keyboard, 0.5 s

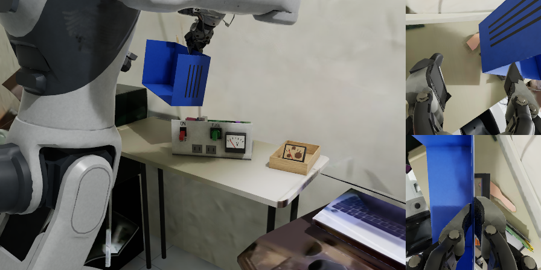R -43 124 1262, -42 75 52, 86 13 50, 2. L -270 171 1365, 84 51 15, 45 -52 -73, 67. Camera 445, 0 32 95, 100 0 0

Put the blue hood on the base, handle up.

R> d7 r21 s26 i8 q11 l13 x2 L> d37 r32 s4 i2 e11 j2
